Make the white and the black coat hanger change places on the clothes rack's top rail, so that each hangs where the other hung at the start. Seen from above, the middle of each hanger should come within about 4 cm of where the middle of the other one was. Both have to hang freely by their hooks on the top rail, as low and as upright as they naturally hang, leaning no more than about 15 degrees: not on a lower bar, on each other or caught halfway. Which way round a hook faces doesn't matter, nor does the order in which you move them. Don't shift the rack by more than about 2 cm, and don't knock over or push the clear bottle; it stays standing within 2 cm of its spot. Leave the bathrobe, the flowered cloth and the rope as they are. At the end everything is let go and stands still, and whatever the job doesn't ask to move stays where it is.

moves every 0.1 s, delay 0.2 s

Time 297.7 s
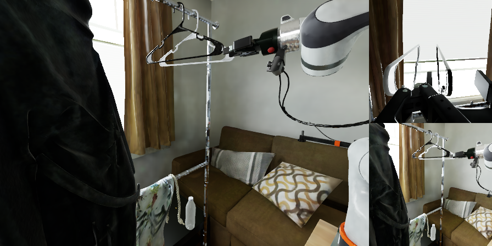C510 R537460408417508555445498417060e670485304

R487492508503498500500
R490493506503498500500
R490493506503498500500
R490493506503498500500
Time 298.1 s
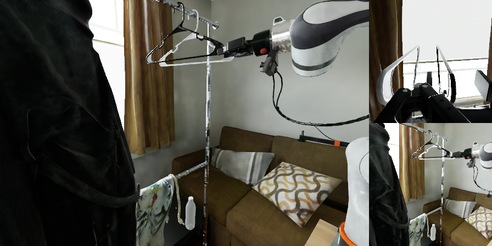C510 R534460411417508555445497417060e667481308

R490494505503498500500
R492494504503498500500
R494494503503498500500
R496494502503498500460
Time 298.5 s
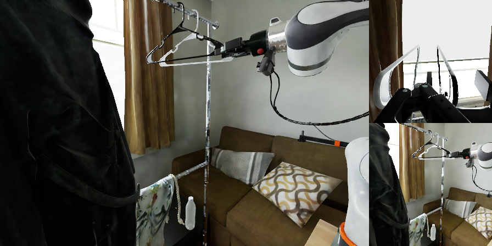C510 R532460412417508555445497417060e666479310

R496494501503497500460
R497495500502498500460
R498496500501498500460
R499498500501499500464
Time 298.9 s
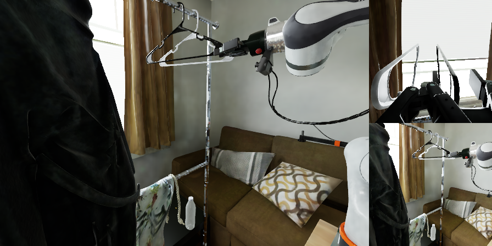C510 R531459413416508554445498416046e666478312

R500500500500500500474
R500501500500500500485
R500501500500500500493
R500501500500500500493
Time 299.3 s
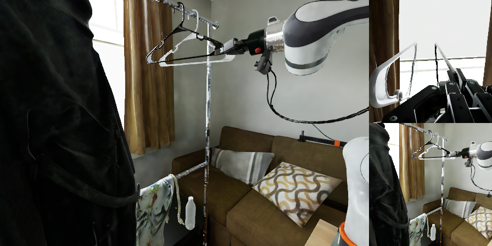C510 R530458413415507553447499415007e666478314

R500487498500500500493
R501473496
R492467487
R483466479
R473479473
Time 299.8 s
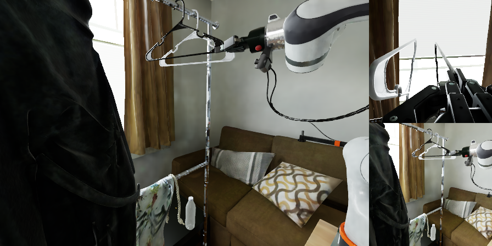C510 R530454412415505553447500415007e666478313

R467491472497502499493
R470501478497502499493
R470504480497503500493
R472503481497503501493
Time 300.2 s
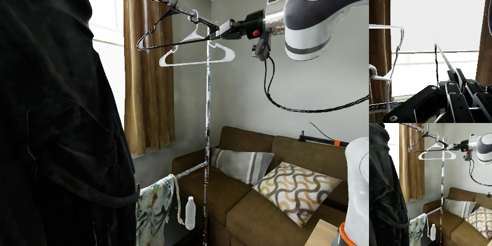C510 R523447403414505551449501414007e661476309

R476501483498503501493
R480506487498503501493
R485510492498503501493
R489513495498503501493
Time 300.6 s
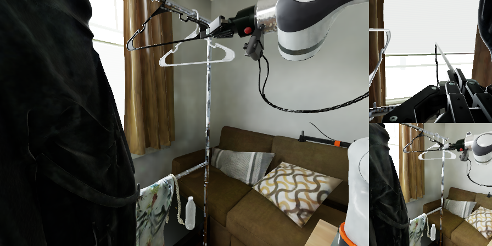C510 R514448395414506551449501414007e656473306

R493513498498503501493
R497514500498503501493
R500515502498503501493
R502515502498503501493
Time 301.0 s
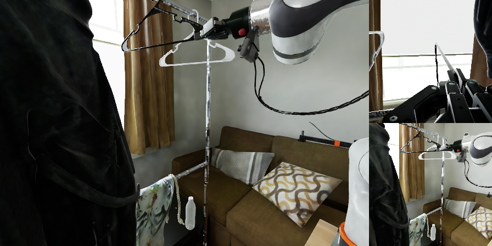C510 R509451393414505551449501414007e653471305

R503515501498503501493
R502514500498503501493
R502514500498502501493
R502511500498502501493
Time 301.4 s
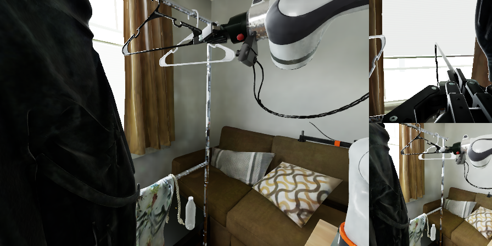C510 R509453394415506552448502414007e652471306

R503509500498502501493
R502506499
R502504499
R502504498
